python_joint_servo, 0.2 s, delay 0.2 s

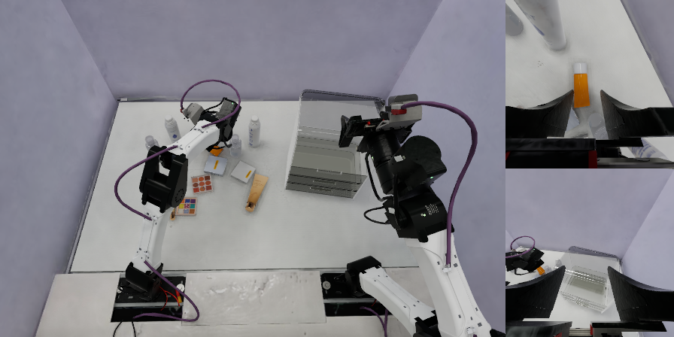R joints 19 47 68 -17 12 -3, 286 -248 438, 99 9 7, 9 -99 5, 86. L joints -26 132 110 -43 -44 -74, 517 157 68, 57 49 -65, 77 -60 23, 55. Camera -156 15 940, 52 -2 -85, -2 -100 1
right.servo_j([0.323, 0.821, 1.193, -0.297, 0.212, -0.051])
right.gripper.move(0.086)
left.servo_j([-0.459, 2.303, 1.921, -0.753, -0.761, -1.292])
left.gripper.move(0.055)

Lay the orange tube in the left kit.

left.servo_j([-0.443, 2.483, 2.208, -1.025, -0.774, -1.299])
